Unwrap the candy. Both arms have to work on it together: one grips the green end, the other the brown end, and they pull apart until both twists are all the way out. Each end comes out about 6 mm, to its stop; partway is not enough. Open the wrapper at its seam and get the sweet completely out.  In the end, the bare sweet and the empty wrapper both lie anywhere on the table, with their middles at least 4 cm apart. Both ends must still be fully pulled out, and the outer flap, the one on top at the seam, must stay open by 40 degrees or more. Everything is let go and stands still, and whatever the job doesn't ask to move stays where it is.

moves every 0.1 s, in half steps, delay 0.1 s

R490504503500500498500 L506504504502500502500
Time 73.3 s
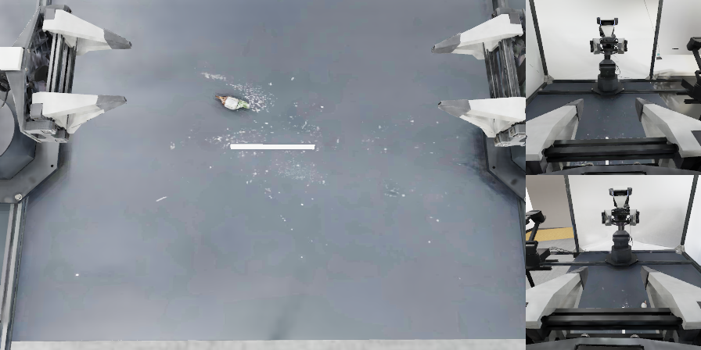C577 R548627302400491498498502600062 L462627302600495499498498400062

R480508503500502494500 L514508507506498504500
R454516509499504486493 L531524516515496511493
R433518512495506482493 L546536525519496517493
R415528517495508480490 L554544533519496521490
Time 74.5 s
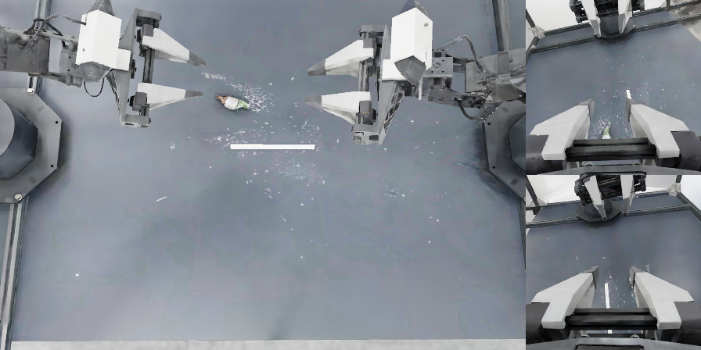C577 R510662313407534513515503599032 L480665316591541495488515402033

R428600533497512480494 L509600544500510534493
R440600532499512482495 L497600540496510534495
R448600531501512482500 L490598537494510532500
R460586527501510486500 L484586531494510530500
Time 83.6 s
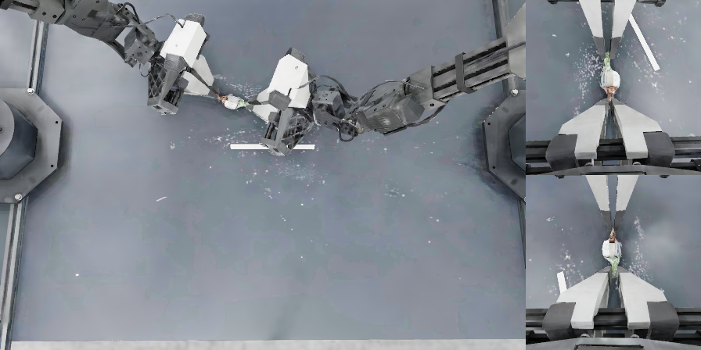C577 R494700322420553530534499594005 L479700325567570475466498406003

R512498501 L485502513
R512500503 L483504513
R512502503 L483506513
R512502503 L483506513
R512504503 L483506513
R512502503 L483506513
R512502503 L483504515
R510502503 L483506513
R510502503 L483504515
R512502503 L483506513
R508502503 L487506513
R506502506 L489506513
R506502506 L489506511500496502514
R506502504 L489504511500496502513
R506500506 L491504511500498502510
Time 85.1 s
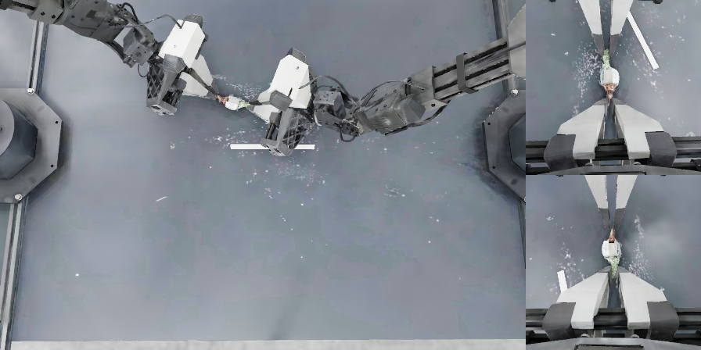C577 R495701321421554529534499594005 L477701325566570475467498406014

R502496504 L497500508
R500496504 L499500508
R500494504 L501498508
R498492504 L500498504
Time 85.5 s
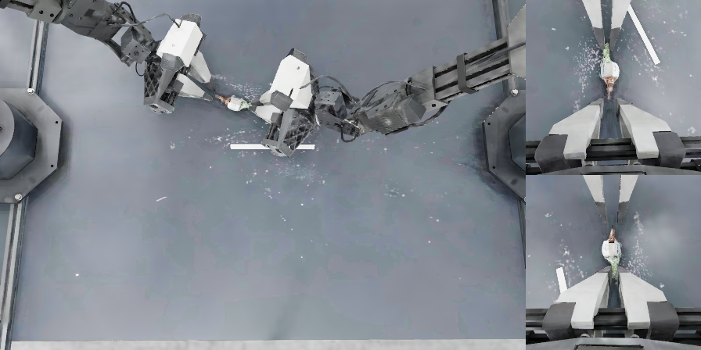C577 R496701321421554529535499594005 L477701326566571475466498406015

R496498504 L502494500
R494506502 L504490502
R494512502 L510484499
R492516504 L516480499
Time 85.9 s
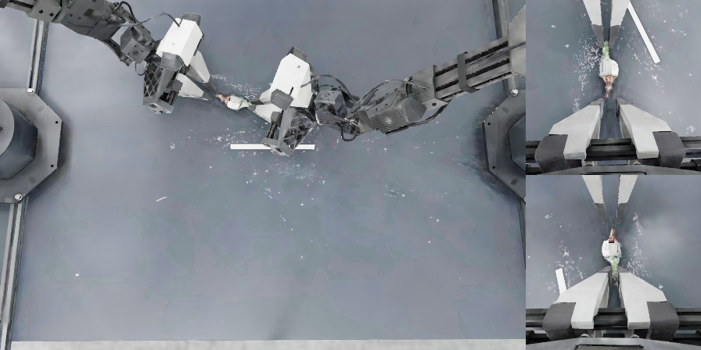C577 R495701322421554529535500594005 L476701326565572475467496406015

R492520502 L522478497504500496495
R492516504 L526480494504502496495
R492510502 L524484495504502496487
R492508501 L522486497504502496490
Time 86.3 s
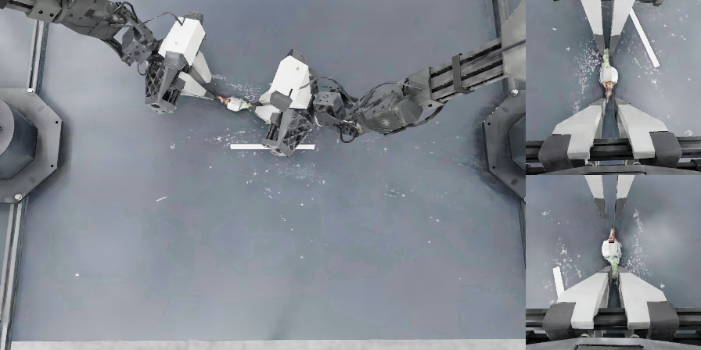C577 R495703322421554529535499594005 L478700325565572475468496405002

R492506502 L518488499
R492506501 L516488499
R496504502 L514488499
R498504500 L512488497
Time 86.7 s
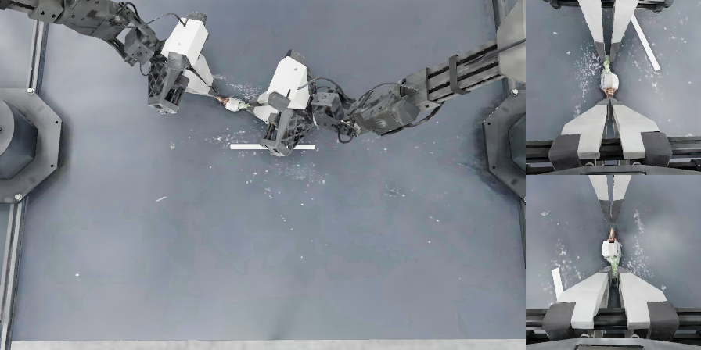C577 R494703322421554530535499594005 L479700325565572475468497405000

L512490499
L512490499
L510490499
L506492500
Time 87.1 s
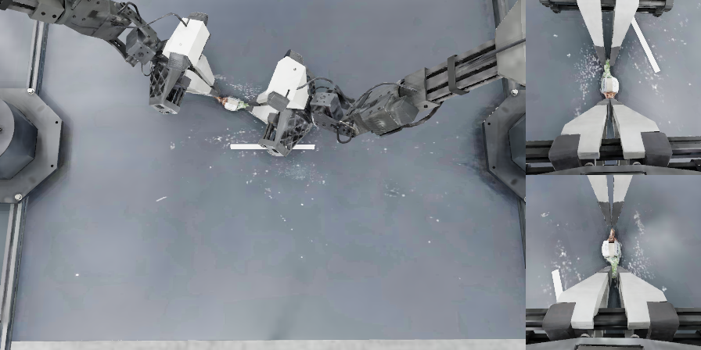C577 R494703322421554530535499594005 L479699325566571475467498406000

R502504502 L502494500
hold
hold
hold
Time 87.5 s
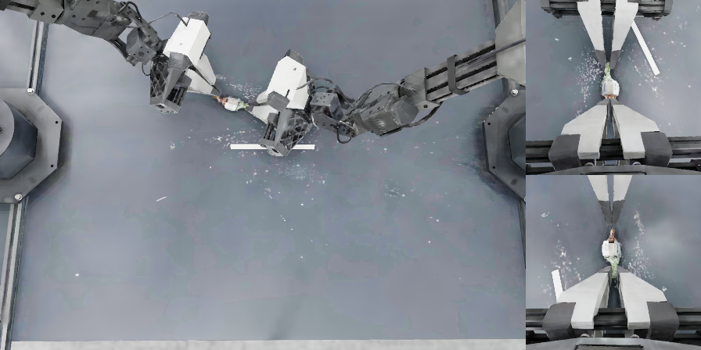C577 R494703322421554530535500594005 L480698325566571476467498406000

hold
L512502495
L522500493
L519504491
L515508489
L513510491
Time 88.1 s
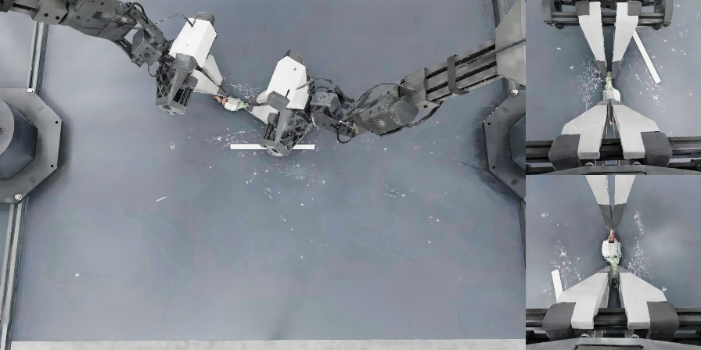C577 R494703322421554530535500594005 L483697324567570476467500406000

L514512493
L513512491
L508512494
L508512496
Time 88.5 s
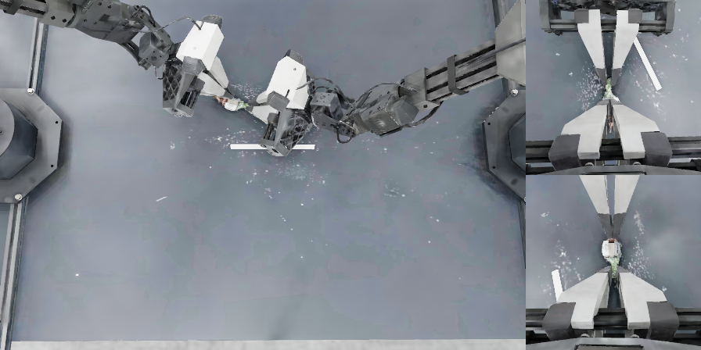C577 R494703322421554530535500594005 L486697323567570476467500406000

L508516496
L506514496
L502512496
L500510498
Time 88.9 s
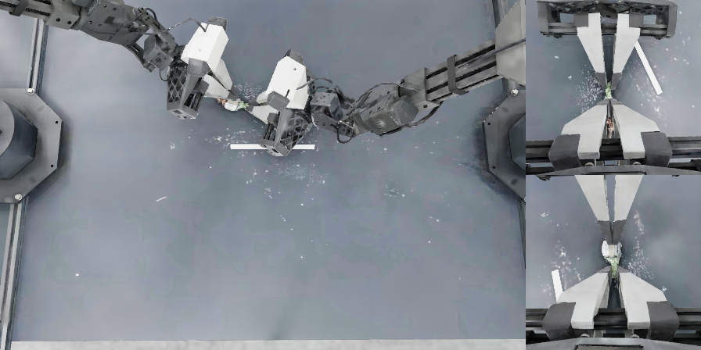C577 R494703322421554530535500594005 L487698323567570476467499406000

L498510498
L498510498
L498510498
L498508500
L500506500
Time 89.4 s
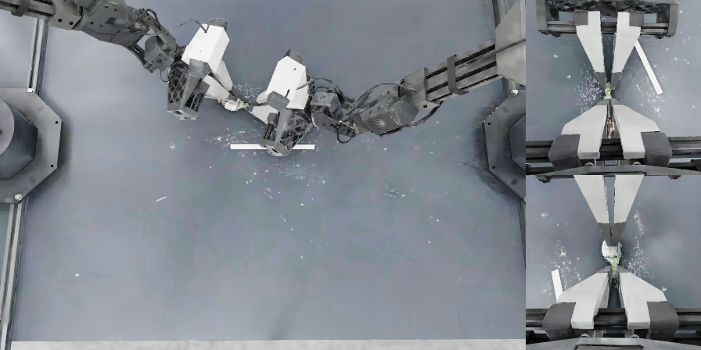C577 R494703322421554530535500594005 L487699323566571476467498405000

L500502500
hold
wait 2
L500504500
L500510500
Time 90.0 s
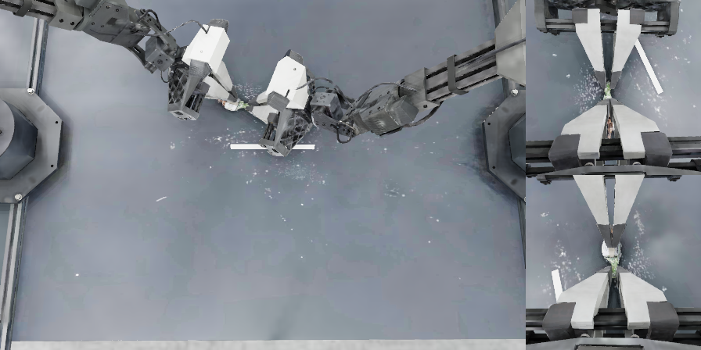C577 R494703322421554530535500594005 L487699323566571476467498406000

L500510500
L498512498
L498508500
L498508500
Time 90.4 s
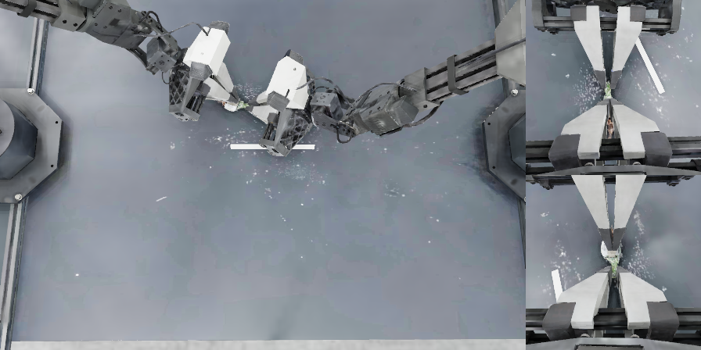C577 R494703322421554530535500594005 L487700322567570476467499406000

L496508500498500502514
L496506500498500502506
R500498498 L494508502500498502506
L494508504
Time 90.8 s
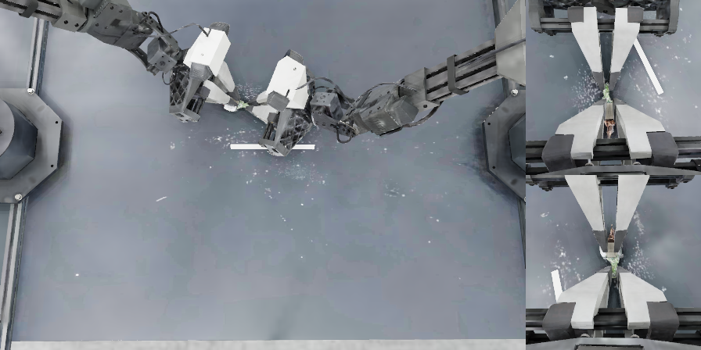C577 R494703322421554530535500594005 L488700322567570475466499406005

R500496498 L494508502500498502507
R500496498 L494508500498498502507
R500496498 L494508500498500502510
R500494498 L492510501500500502508
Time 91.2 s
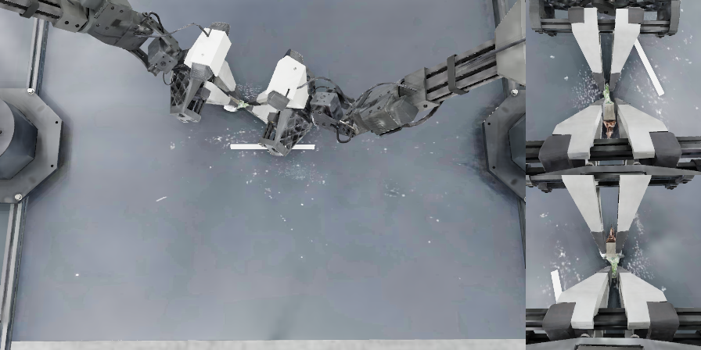C577 R494703322421553530535500594005 L488700322567570475466499406015

R500492498 L492510501500500502510
R502494498 L492512502500498504507
R500494496 L492510502
R500496496 L492508501
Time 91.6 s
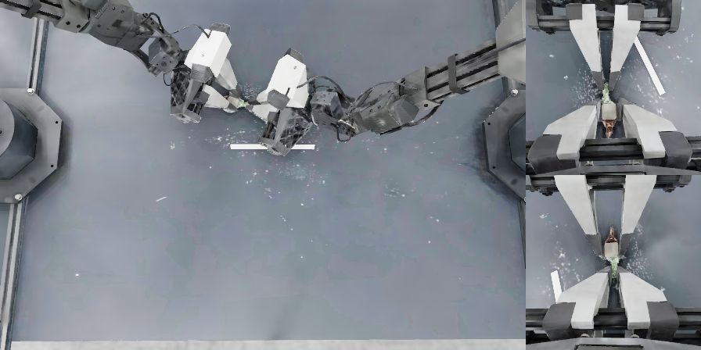C577 R494703323421554530536500593005 L488701322567570476467499406022

R500496496 L492506501
R502496496 L494504500
R500496496 L494504500
L496504498
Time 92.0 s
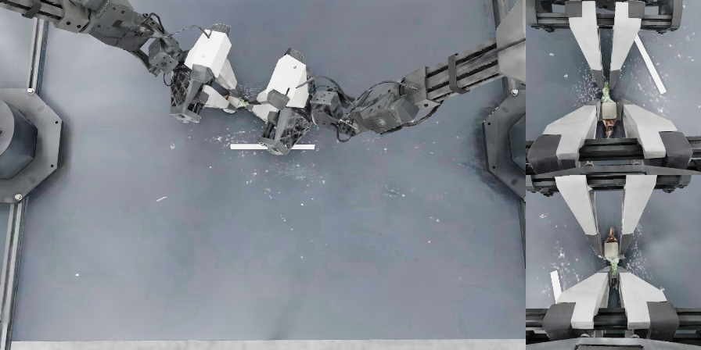C577 R494703323421554530535500594005 L487702322566571476467499406022

R500496498 L494504498
R500496498 L496504498
L496502498
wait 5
L502500500500500498488
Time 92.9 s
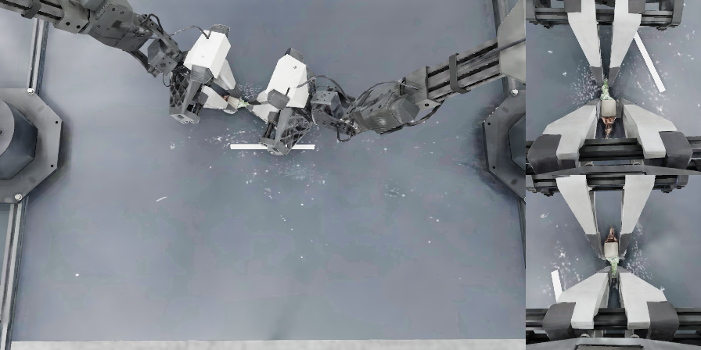C577 R494703322421554530535500594005 L487702322566571476467499406022

L502500502500500498488
L500500500500500500492
R498496502 L498500500500500500494
L500500500500500500494
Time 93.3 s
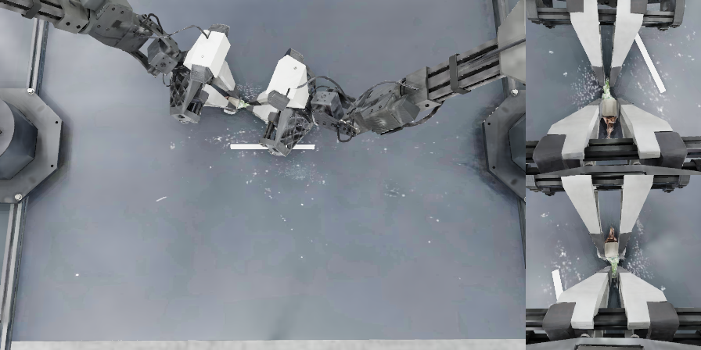C577 R494703322421554530535500594005 L487702322567571476467499406017

L500500498500502500494
R498494502 L500494500500500500504
R500492502 L500488500
R500492502 L500478500
R498492504 L500468502
R500498504 L499464512502498498500
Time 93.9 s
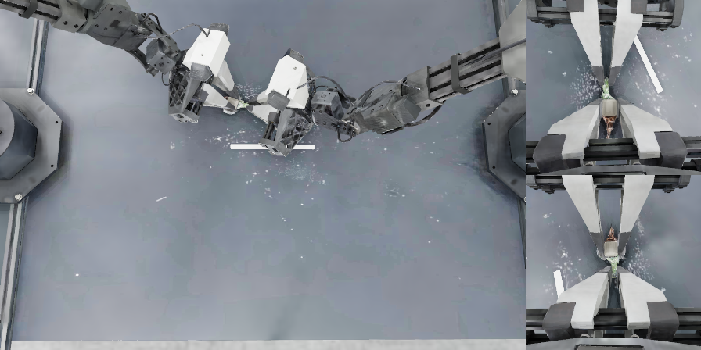C577 R494701322421553529534499594005 L487700322566571475468497405017

R502502504 L497464520502494498500
R502504502 L495472544504488498500
R502506502 L490478565504484496500
R504512502 L485494577504480496500
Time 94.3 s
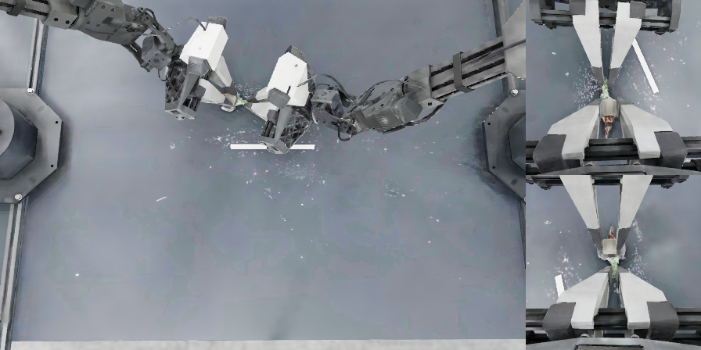C577 R494700323420552531536500593005 L486697323566571476469496405017

R506512494 L483504587504478498500
R505516486500496494495 L481518583504476500500
R506516476500494494495 L477532580504476502500
R504516470500492494495 L476534572502480502500
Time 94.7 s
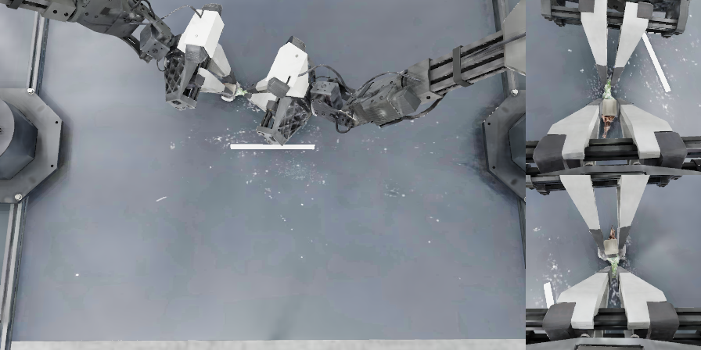C577 R494699327421551533539500592005 L486699328569569479473497404016

R504516468498492494495 L476532568502482504500
R504514466500492494495 L476528562502482504500
R500510466500492496495 L474528564504482506500
R500512464500490496496 L474522562504482506500
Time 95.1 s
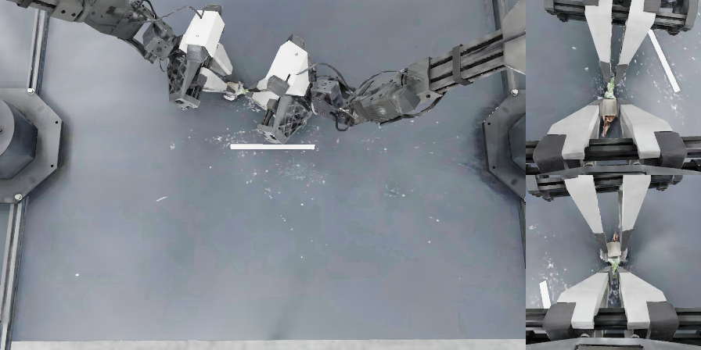C577 R494700327422553534539500592005 L487700329571568479474498403016

R500510464500490496496 L472520560502482506500
R500508464500490498496 L474518560502484506500
R500508464500490498496 L472518558502484508500
R498508464500490498496 L472518558504484508500
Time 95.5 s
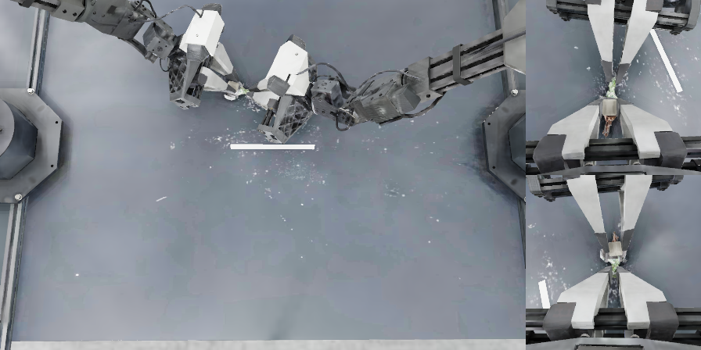C577 R495700327422553533539500592005 L487700330571568479474498403016

R498508462500490498496 L472518558504484508500
R498508462500490498496 L474518558504484508500
R498508462500490498496 L471520556502484508500
R498508470500492498496 L479516543502490508500
R498506476500494498496 L484510531504496508500
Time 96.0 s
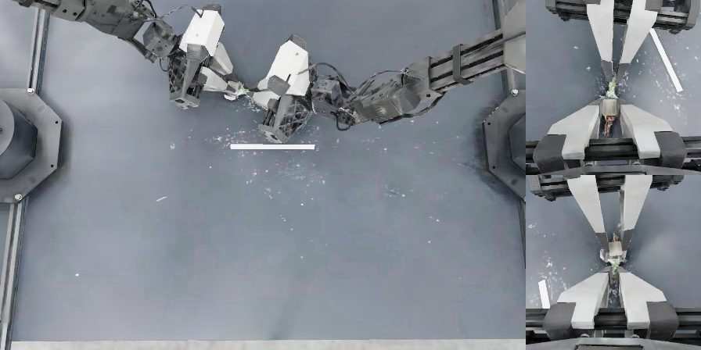C577 R495700327422553533539499592005 L487700330570568479473497404016

R499504480 L489506523504502506500
R501504482500496498496 L491504517504504506500
R501504484 L495504510502504504500
R499504486 L495504512
